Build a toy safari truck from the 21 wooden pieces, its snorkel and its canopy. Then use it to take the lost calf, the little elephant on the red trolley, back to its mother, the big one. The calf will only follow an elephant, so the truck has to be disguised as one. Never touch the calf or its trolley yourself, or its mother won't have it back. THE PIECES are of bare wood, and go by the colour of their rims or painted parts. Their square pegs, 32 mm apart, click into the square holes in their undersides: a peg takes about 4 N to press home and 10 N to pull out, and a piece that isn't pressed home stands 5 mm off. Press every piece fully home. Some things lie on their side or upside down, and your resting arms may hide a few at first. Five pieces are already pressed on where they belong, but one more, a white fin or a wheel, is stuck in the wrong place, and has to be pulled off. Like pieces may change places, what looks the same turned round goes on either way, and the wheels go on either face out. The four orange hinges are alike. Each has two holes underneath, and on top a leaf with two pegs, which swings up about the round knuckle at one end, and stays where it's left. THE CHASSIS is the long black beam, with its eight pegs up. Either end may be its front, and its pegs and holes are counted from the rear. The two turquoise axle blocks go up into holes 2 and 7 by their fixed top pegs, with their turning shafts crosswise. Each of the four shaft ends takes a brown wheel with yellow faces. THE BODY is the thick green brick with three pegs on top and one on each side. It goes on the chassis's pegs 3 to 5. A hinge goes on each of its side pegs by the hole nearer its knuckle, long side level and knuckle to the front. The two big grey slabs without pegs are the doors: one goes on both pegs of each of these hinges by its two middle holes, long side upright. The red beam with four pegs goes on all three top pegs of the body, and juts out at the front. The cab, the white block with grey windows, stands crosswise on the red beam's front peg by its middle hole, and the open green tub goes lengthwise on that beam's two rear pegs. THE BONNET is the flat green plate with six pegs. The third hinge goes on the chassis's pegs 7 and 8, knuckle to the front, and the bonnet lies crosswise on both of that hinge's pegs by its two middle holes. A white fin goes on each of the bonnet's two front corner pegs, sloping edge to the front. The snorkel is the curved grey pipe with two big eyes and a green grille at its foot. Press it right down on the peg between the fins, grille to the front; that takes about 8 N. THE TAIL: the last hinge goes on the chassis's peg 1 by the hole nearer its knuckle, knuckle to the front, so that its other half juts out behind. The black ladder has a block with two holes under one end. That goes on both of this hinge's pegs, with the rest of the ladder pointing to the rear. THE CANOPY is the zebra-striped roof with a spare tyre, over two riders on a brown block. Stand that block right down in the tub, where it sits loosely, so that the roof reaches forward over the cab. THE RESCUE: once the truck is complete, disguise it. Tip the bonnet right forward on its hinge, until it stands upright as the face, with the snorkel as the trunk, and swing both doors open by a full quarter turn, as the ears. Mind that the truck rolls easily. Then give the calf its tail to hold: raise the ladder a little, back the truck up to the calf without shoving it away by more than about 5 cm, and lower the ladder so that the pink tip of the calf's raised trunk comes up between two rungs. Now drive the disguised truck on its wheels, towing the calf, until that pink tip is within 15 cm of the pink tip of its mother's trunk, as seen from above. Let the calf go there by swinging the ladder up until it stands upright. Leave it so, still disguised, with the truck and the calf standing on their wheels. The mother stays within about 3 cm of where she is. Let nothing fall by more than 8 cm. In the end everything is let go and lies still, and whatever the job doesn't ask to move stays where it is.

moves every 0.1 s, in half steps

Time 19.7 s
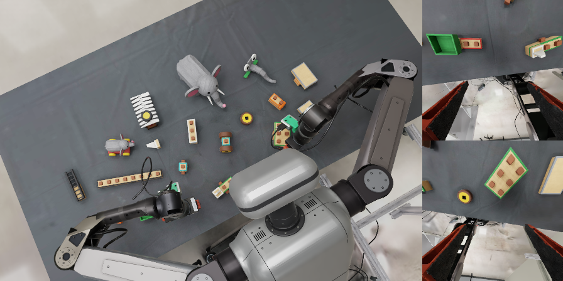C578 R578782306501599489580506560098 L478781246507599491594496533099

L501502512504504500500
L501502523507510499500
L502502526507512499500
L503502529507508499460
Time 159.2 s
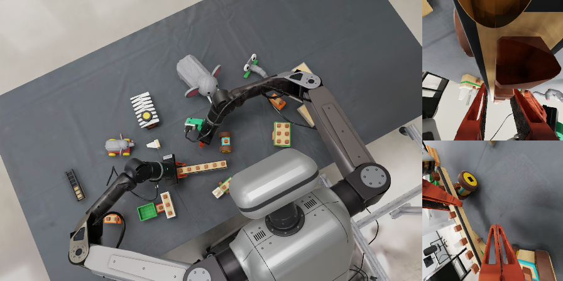C578 R491804309465582454528556578000 L477803286556582511484498599031

L493502496
L493502496
L493502496
L493502496498498499490
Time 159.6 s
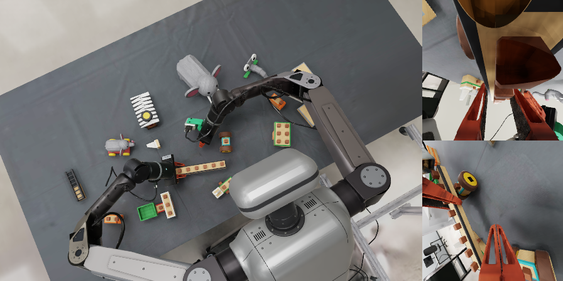C578 R491804309465582454528556578000 L476803285556582511484498599031

L495502497
L493502496
L495502497
L495504497
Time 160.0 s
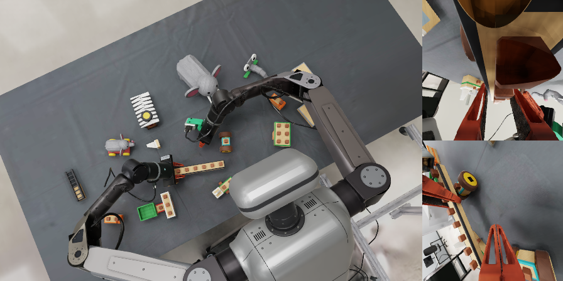C578 R491804309465582454528556578000 L475803285556582511483499599031

L495504497
L497502496
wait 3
L502502496
hold
hold
L500502500501502498490
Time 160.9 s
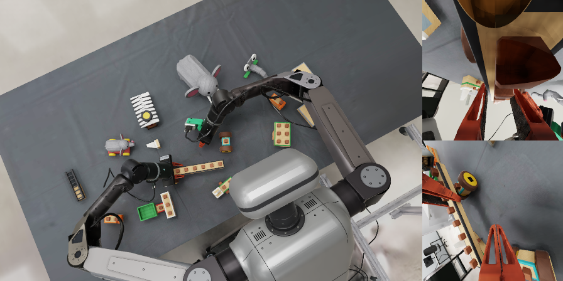C578 R491804309465582454528556578000 L475803285556582511483499599031

L498504499501504494490
L498506499
L499506502
L501504503
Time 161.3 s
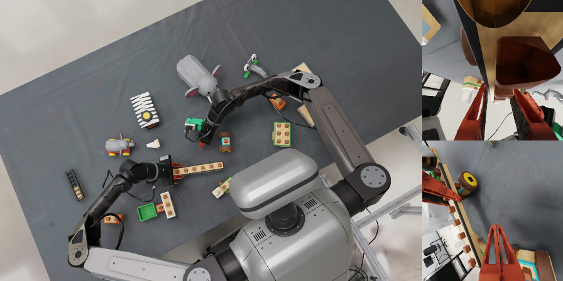C578 R491804309465582454528556578000 L474804285558581510485499599031

L501506503
L502506501
hold
hold
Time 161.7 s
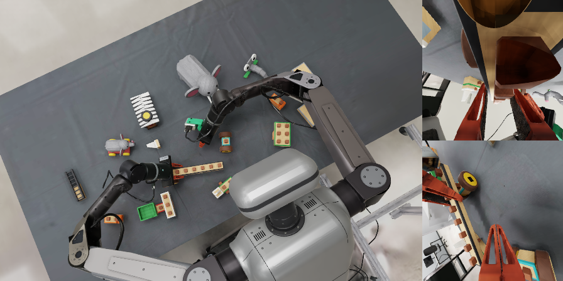C578 R491804309465582454528556578000 L474804285558581510484499599031

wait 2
L503500504
L502500505
L502502505
L501502503
L501502503
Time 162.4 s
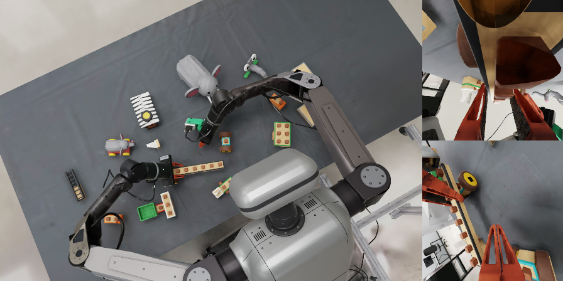C578 R491804309465582454528556578000 L475805285558581510484499599031

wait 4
L500502500
hold
L498504499
hold
L500504500
L500504500
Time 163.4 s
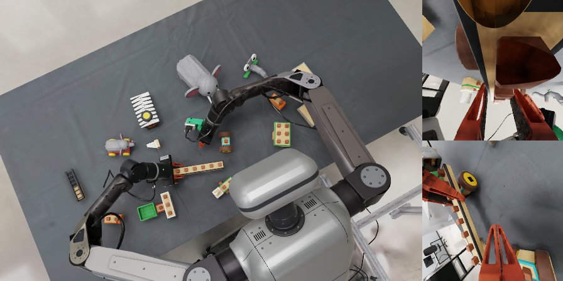C578 R491804309465582454528556578000 L475805285558581510484499599031

L500504500
L500506500
L500506500
L500506500
L500506500
L500506500
L500506500
L499506497
L499504497
L499504497
L499504497
L499504497
L499504497
L498504499
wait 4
L497496496
L498490495
L497488496
L499484497
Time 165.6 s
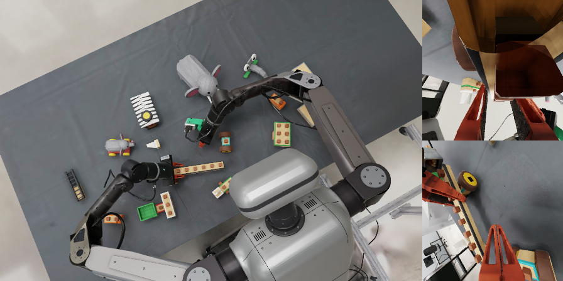C578 R491804309465582454528556578000 L475806285558581510485498599031

L499486497
L499490497
L498492499
L501494498
L501494498
L501494498
L501494498
L501494498
L501494498
L503494499
L501496498
L501496498
L501496498
L501496498
L501496498
L501496498
hold
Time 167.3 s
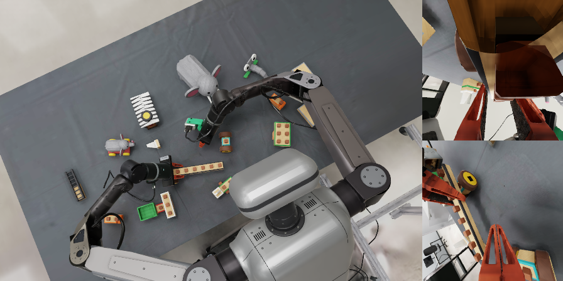C578 R491804309465582454528556578000 L474806285558581510485499599031

L501496503
L500496504
L501496503
L501498503
L503500504
L503502504
L503502504
hold
L501502503
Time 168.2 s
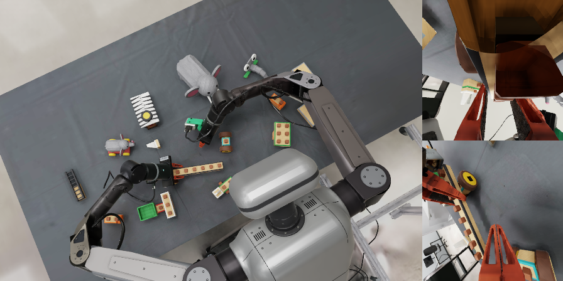C578 R491804309465582454528556578000 L474807285558581510484499599031

hold
L503500504
L503498504
L503498504
L503498504
L503498504
L503498504
L503498504
L503498504
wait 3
L502504501
L500508500
L498510499
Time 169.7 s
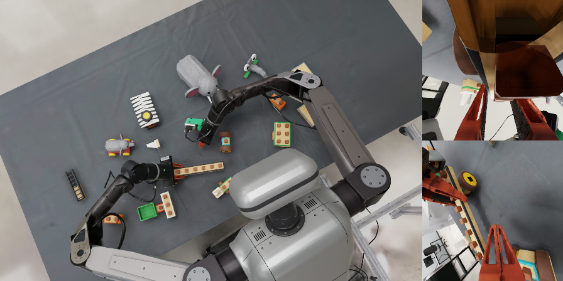C578 R491804309465582454528556578000 L475807285558581510485499599031

L496512498
L496514495
L496512495
L496514495496500503490
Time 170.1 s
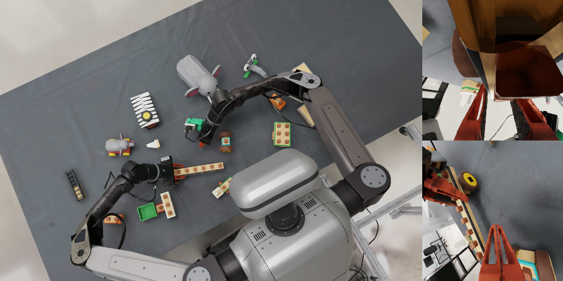C578 R491804309465582454528556578000 L475808285559580510485499599031

L496514495
L496516495
L494516494
L495514493
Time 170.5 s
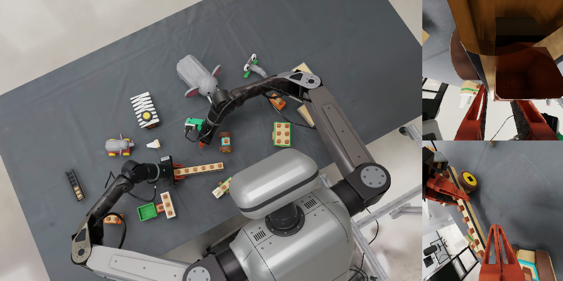C578 R491804309465582454528556578000 L475809285558581510485499599031

L496516491
L496516491
L495514493
L497506496
L500498500500500500490
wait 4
R508496502503502495500 L498488499
R516492504507504488500 L500476500
R518488505507504488500 L497472501
R517482507507502490500 L492472498502498501490
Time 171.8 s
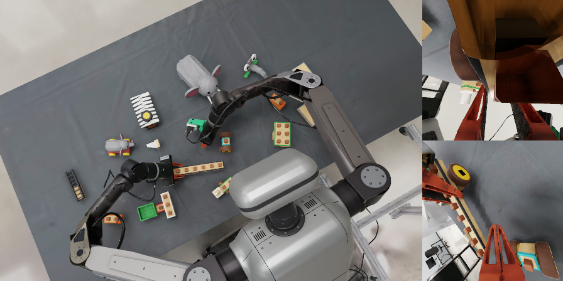C578 R494803309470585457534552578000 L474806285558581510484499599031

R522482510509502491500 L484476491
R526482511509502491500 L481476490499496502490
R526482511509502491500 L481474490
R517486511507502495500 L489482492499498502490
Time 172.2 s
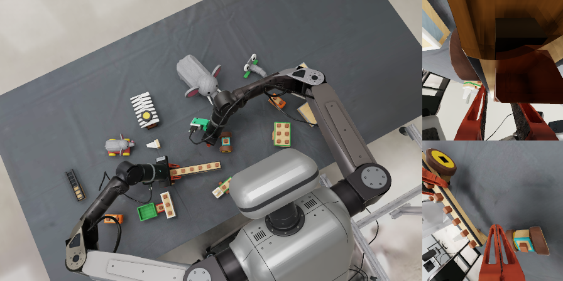C578 R499801310475589461538546580000 L471802284557581511482499598031

R513486509506500497500 L482488491501496503490
R516486509507502495500 L476490489501494503490
R519486508507502495500 L468488487500492504490
R518486509506502497500 L468488487502492505490
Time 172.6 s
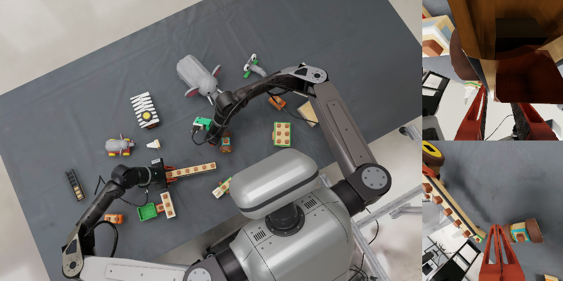C578 R502799310478591464540542581000 L467800282555583514479498598031

R518486509507502495500 L470488488503494504490
R519486510507502495500 L470488488501494503490
R516486509506500497500 L472488489501494503490
R515488510506502497500 L472486494503494504490
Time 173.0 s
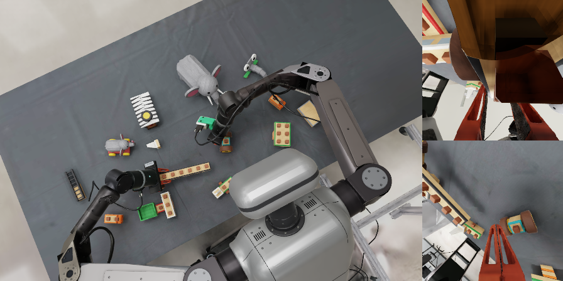C578 R506797311481593468543538582000 L462799280552584516475497597031

R515488510506502497500 L470486497503494504490
R514488508506502497500 L470484502503494504490
R514488508506502497500 L470484502503492504490
R514488508508502498500 L468486501502492505490
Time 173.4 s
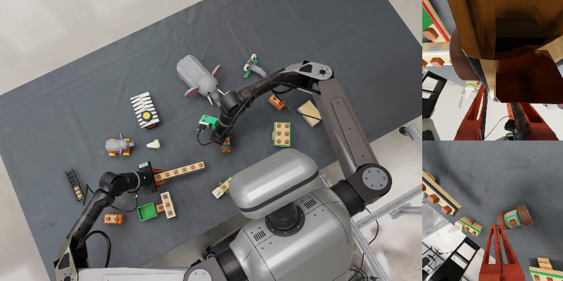C578 R509796311482594470545534583000 L458797280550584519472495596031

R514488508509502496500 L465486502502492505490
R512488507506502497500 L471488503503494504490
R510488507505500498500 L487492511
R510490507505502498500 L502496522500502500490
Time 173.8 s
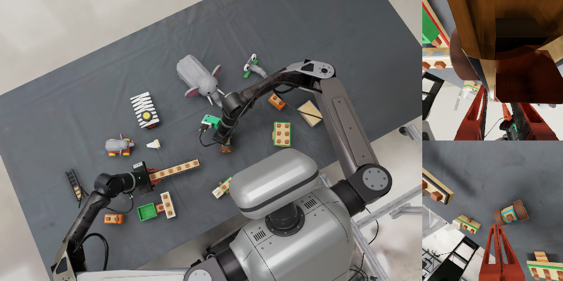C578 R511794312484595474546530583000 L453795281547585522469493595031

R510490507506502497500 L512496529503506499490
R510490507506502497500 L515496531503506499490
R510490507505502498500 L515494531501504498490
R511490506505502498500 L514494533501504498490
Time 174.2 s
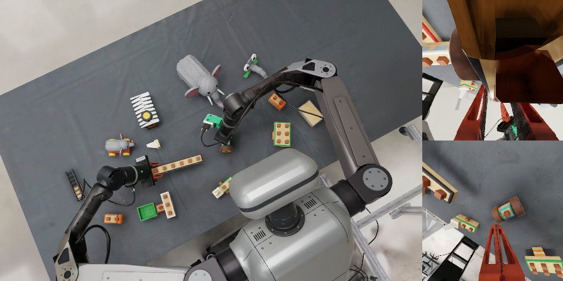C578 R513793313486596477548527583000 L456795286548585521471492595031

R510492507506502497500 L515496531501506498490
R506494506 L510496519
R503494504 L511498517500504500490
R503494504505502498500 L516500520499506497490
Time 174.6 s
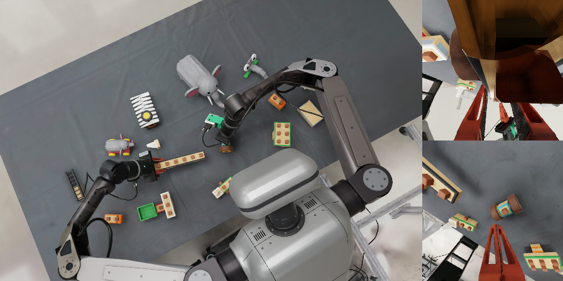C578 R515792313488597479549524584000 L458795290550584520474492596031

R503494506505504498500 L521500525499506497490
R503494504505502498500 L523500524499506497490
R503494504 L524500522501506498490
R503492504505502498500 L524500522499506497490
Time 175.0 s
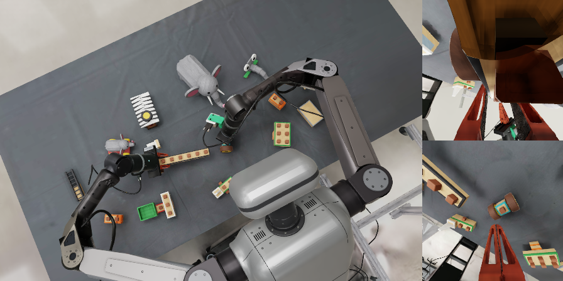C578 R516792313489598482552521583000 L462796294552584518478493597031

R503492504506502497500 L523502524499506497490
R501494503 L516500517
R499496502 L517502514498504499490
R497496501 L521502516498506499490
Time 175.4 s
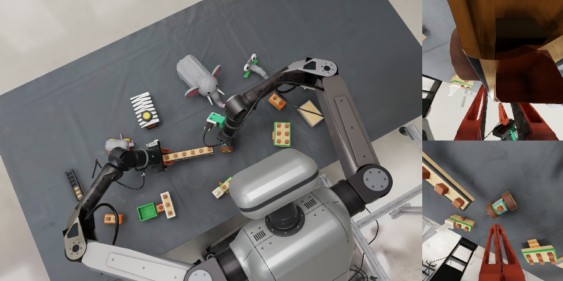C578 R517792314490598484553519583000 L465796298553583516480494598031

R497496501 L525504520499506497490
R497496501 L528504520499506497490
L526504519499506497490
L526502519499506497490
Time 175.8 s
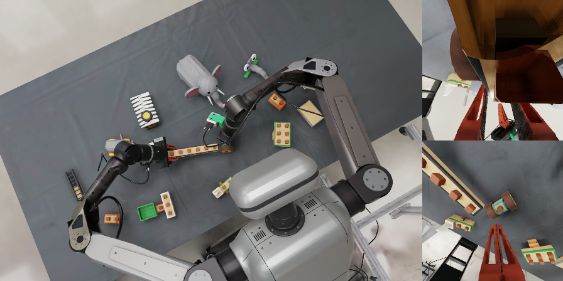C578 R516791314490598484553519583000 L470797301555583514484494598031

L525502518
L525504516497504496490
L525506516497506496490
L527506517499506497490
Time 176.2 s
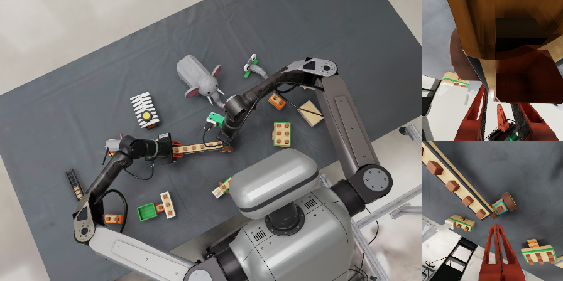C578 R516791314490598484552519583000 L474798305557582512487495599031

L529504518499506497490
L527504517
L522502514498504499490
L519504510
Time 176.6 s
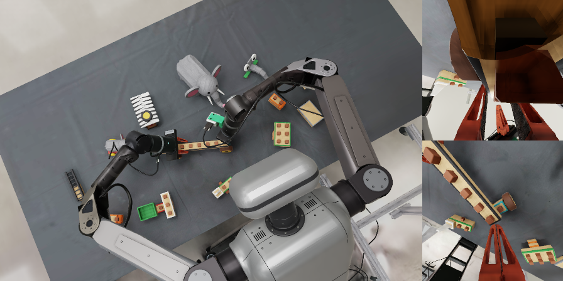C578 R516791314490598484552519583000 L479799307558581510489495599031

L519504510498504499490
L519504510
L519502510497502496490
L518502509
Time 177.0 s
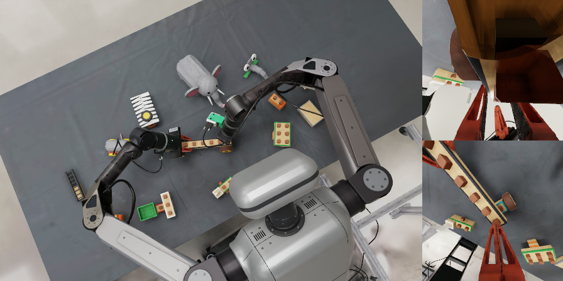C578 R516791314490598485552519583000 L482800310559581508491497599031

L516504509
L512502507498502499490
L512500507
L511500506498502499490
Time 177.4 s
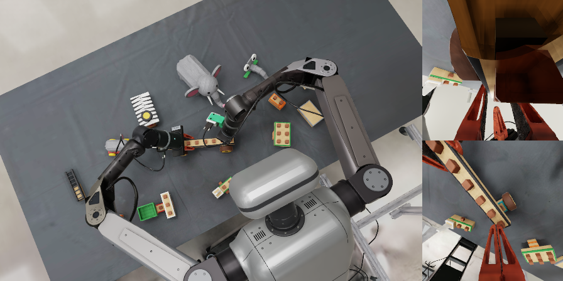C578 R516791314490598485552519583000 L485801311559580507492497600031

L511500506
L509502505
L510502503
L508502502499502497490
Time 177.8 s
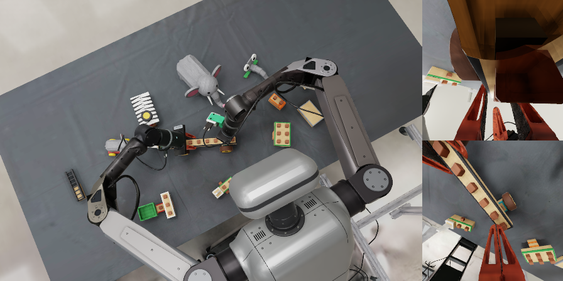C578 R516791314490598485552519583000 L486801312560580507492497600031

L507500504
L507500504
L507500504
L505500503
